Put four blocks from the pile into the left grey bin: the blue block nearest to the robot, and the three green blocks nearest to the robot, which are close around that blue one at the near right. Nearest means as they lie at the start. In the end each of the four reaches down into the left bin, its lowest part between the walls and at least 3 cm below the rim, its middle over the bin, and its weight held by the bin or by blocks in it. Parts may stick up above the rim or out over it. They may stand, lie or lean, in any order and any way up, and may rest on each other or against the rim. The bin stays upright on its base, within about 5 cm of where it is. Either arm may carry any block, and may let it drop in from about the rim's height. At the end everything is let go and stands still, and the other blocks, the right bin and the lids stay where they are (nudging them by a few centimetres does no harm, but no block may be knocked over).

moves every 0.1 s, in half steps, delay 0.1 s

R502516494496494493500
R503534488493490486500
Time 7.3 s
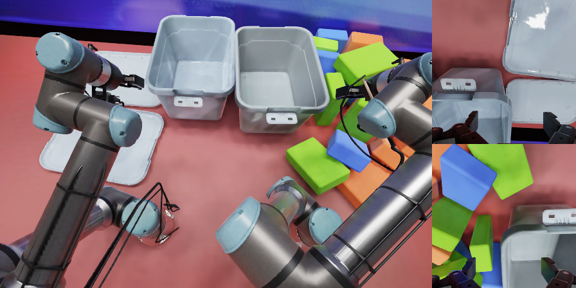C562 R612649374502587549400500505088 L429645382504586551400501505088

R508566477486478469500
R510592470480470457500
R516626457472456443500
R518652447465448430500
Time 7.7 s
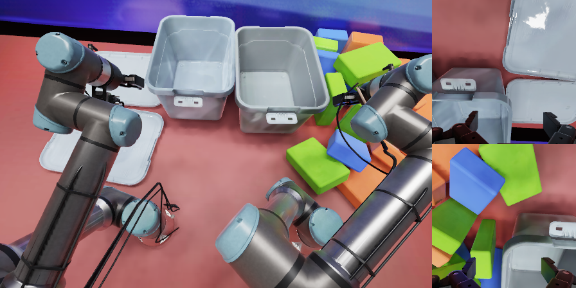C562 R612656371508589545401510497088 L429645382504586551400501505088

R521668439461440423500
R522676433458436418500
R520668433457440422500
R518656432460442427500
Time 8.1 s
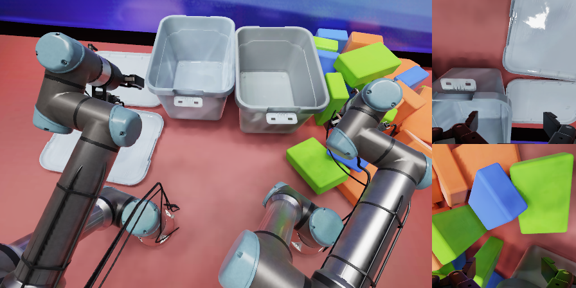C562 R615676365526590535412537470088 L429645382504586551400501505088

R515632438465452437500
R511612445471458447500
R508584456478468459500
R505562466484476469500
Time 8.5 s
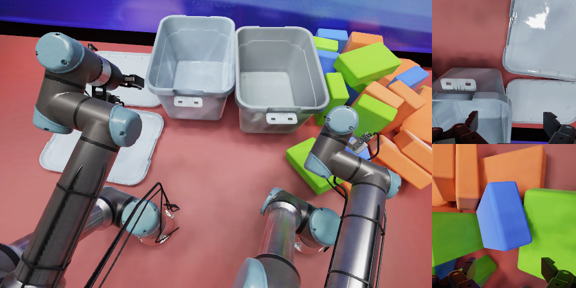C562 R617693357544585529434552447088 L429645382504586551400501505088

R502538478489484480500
R501522488493492488500
R500510494497496495500
R501504498
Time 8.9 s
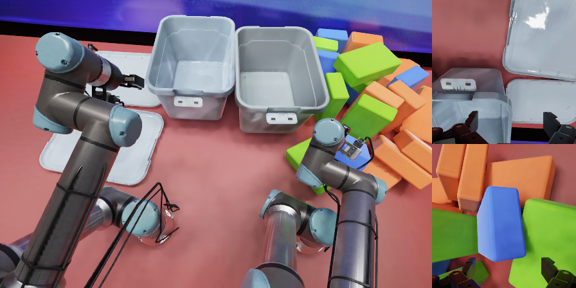C562 R617698354550582528444555439088 L429645382504586551400501505088

hold
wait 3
R509516505
R518532511
R530554519
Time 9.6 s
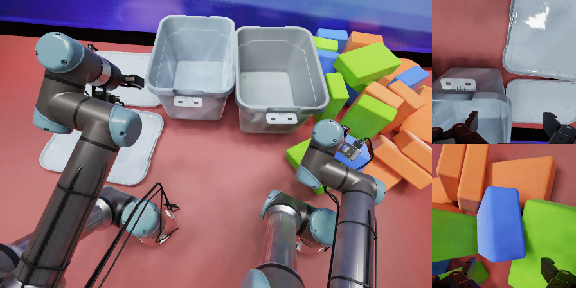C562 R618699354550582528444556438088 L429645382504586551400501505088

R541572524
R545578525
R545578525
R538564521
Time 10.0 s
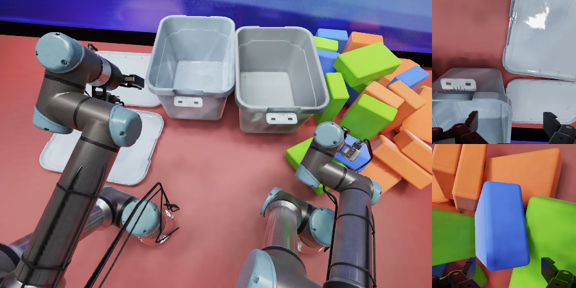C562 R622706357550582528444556439088 L429645382504586551400501505088

R529550516
R520534510498500499460
R513522506498500499460
R507512504498500499460
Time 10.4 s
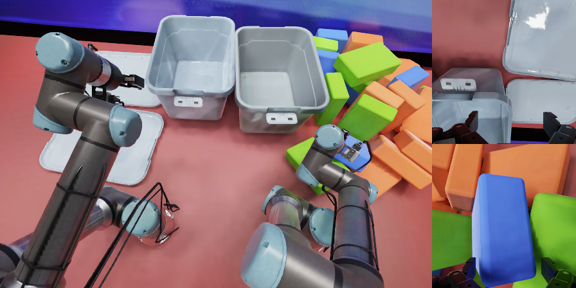C562 R626713359550582528444556438088 L429645382504586551400501505088

R504508501
R502504501500500500460
R500504500500500500460
R500502500500500500460
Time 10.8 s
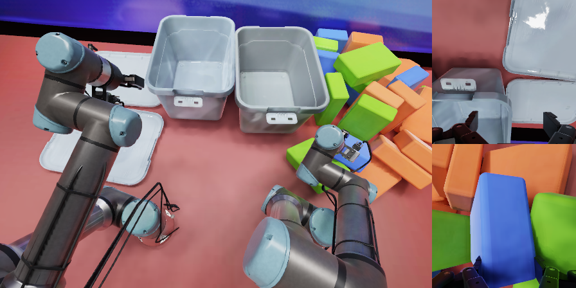C562 R626714359550582528444555438068 L429645382504586551400501505088

R500502500500500500460
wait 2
R499490502
R499476504502502499490
R497446510506504500490
R498418516509504498490
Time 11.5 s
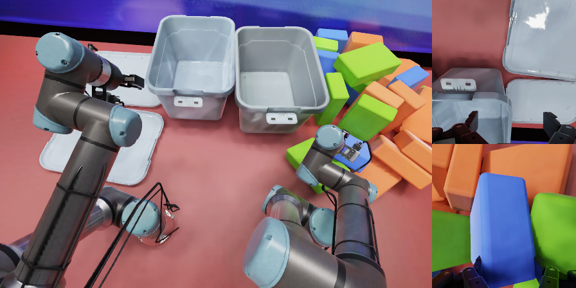C562 R626713359550582528444556438068 L429645382504586551400501505088

R494378521515506498490
R491348525517508498490
R486316527523510500490
R480294530524510502490
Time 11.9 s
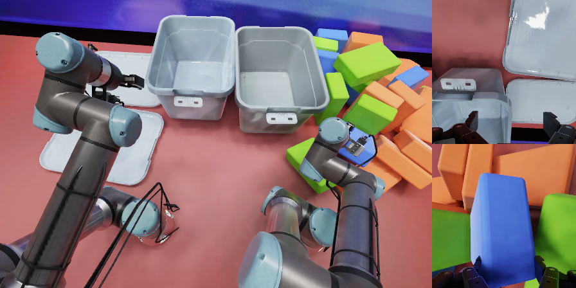C562 R626701362552580531443559443068 L429645382504586551400501505088

R475280533528510503490
R470272533529510506490
R463272544533506509490
R459274553537504510490
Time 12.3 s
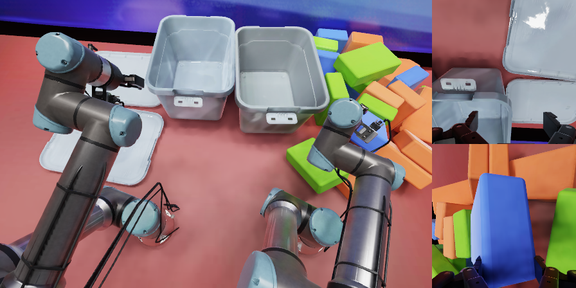C562 R624675366552577538440564452068 L429645382504586551400501505088

R449282573539500515490
R440292592543496518490
R424312614545492525490
R411328631546488529490
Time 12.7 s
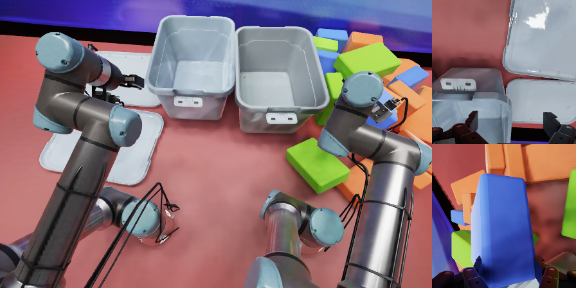C562 R618649374548572550436568463068 L429645382504586551400501505088

R391354644546486535490
R375372655545484539490
R358400658542484543490
R343420659537484545490
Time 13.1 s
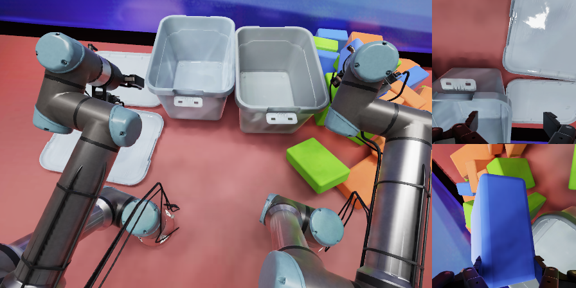C562 R606631391535567565429565473068 L429645382504586551400501505088

R332444655533484548490
R322460653530484550490
R313474648526486549490
R306484642524488550490
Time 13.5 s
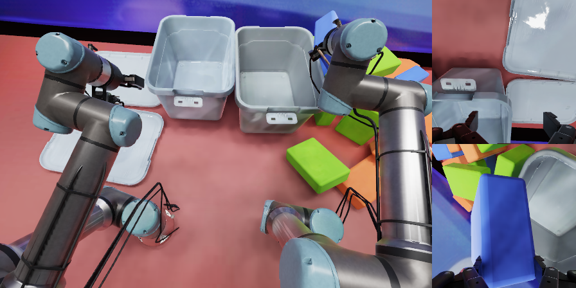C562 R587623410518562577419553476068 L429645382504586551400501505088

R301494637522490547490
R299502632519492546490
R296510627517494546490
R295518623515496543490
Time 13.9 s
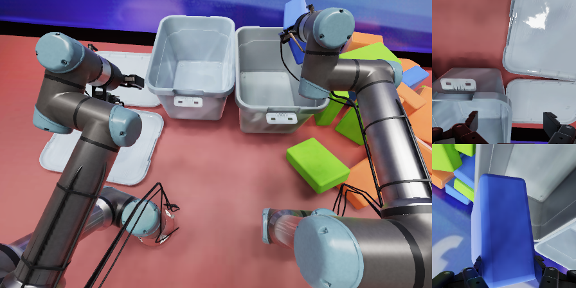C562 R564622427503556583411538477068 L429645382504586551400501505088

R294526618515500543490
R294532616514502541490
R296542613514506541490
R296552611512508539490
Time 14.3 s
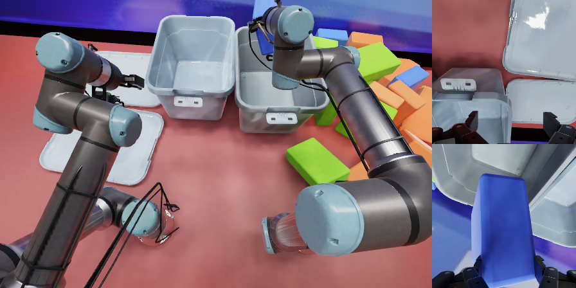C562 R539625442493551586405523478068 L429645382504586551400501505088

R303570606511512536490
R308586605507516535490
R330616601504520530490
R349640598500526525490
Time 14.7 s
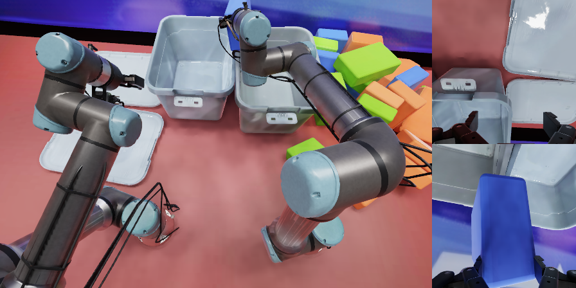C562 R516633455489545588402509483067 L429645382504586551400501505088

R385654587497528518490
R417662577495528511490
R448648563494526507490
R467638551491522502490
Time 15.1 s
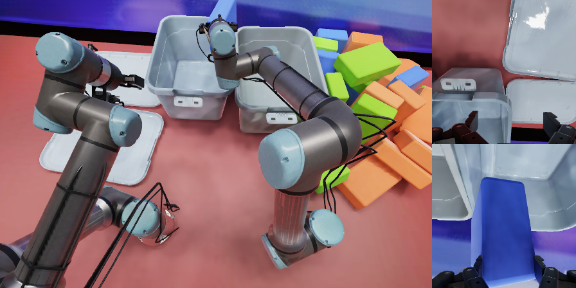C562 R501650466495545589400501494068 L429645382504586551400501505088

R482604537494516500490
R491578527494512498490
R496552515496508499521
R497532510498506499521
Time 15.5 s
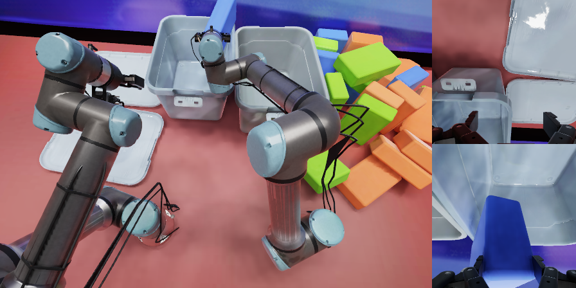C562 R498664471501548588400500502067 L429645382504586551400501505088

R498518506500504500521
R499510502500502500521
R499506502500502500520
hold
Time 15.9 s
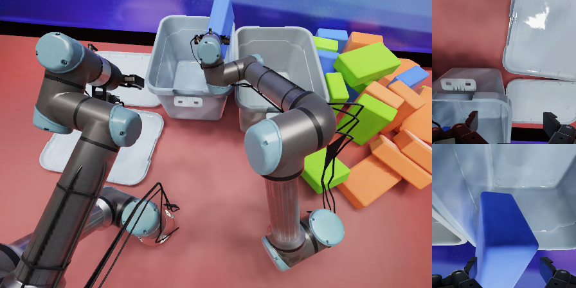C562 R498666472503548588400500503086 L429645382504586551400501505088

hold
hold
hold
hold
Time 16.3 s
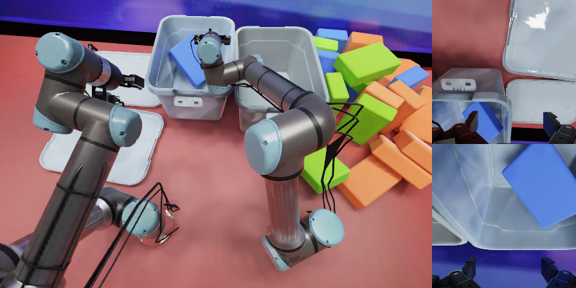C562 R498667472503548588400500504088 L429645382504586551400501505088

hold
hold
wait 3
R505500481492502498500
R510500461486504498500
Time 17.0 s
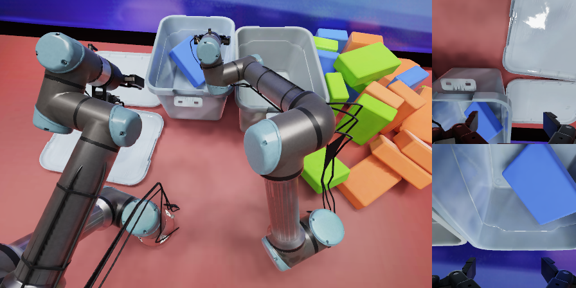C562 R498667472504548587400500504088 L429645382504586551400501505088

R521496423474510495500
R530494390465514491500
R541492347452520485500
R553492313444526479500
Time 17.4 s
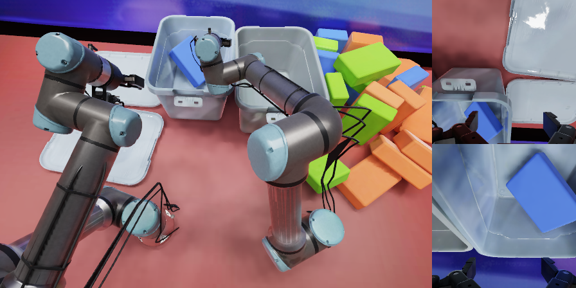C562 R500667465508556582400503507088 L429645382504586551400501505088

R561494289439528473500
R569494274439528467500
R576496266442526463500
R580498265443524458500
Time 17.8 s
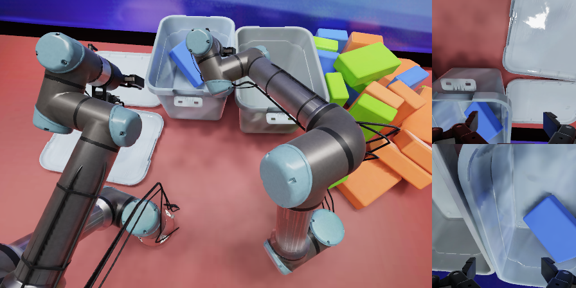C562 R506667441522573564403516516088 L429645382504586551400501505088

R586506264446522454500
R590512267447520450500
R597528273450520449500
R599540278451518445500
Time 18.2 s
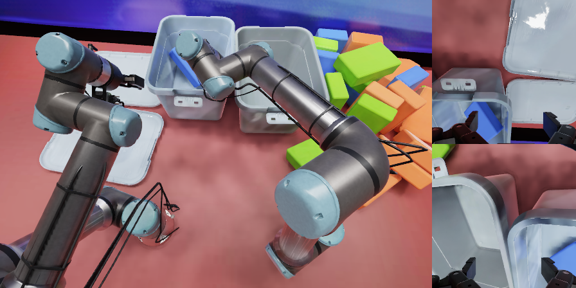C562 R516668413542580543409537519088 L429645382504586551400501505088

R607556289453518444500
R613570296455516442500
R624582308458516441500
R632592318460516440500
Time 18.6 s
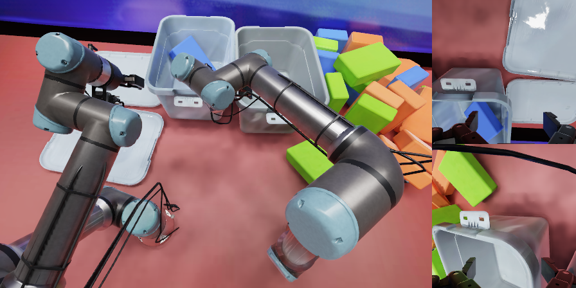C562 R528675387562575523422561515088 L429645382504586551400501505088

R639600330462514440500
R643606338463514438500
R647612347464514441500
R650614352466514441500
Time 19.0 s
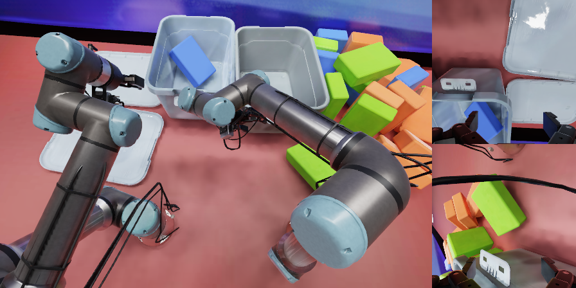C562 R545687367581559507441580508088 L429645382504586551400501505088

R653620357468514442500
R654622361468514442500
R656626366468514442500
R657626371468514442500
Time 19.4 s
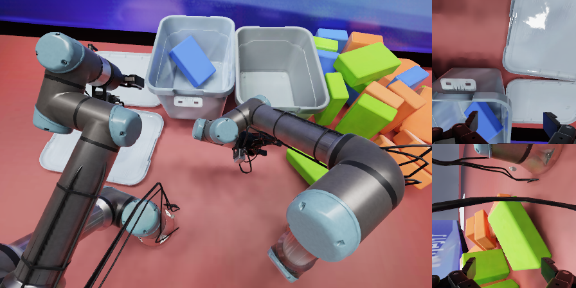C562 R563702349593537495462593499088 L429645382504586551400501505088

R648620381470516444500
R639612391471516447500
R620596408473514455500
R604582422477514461500
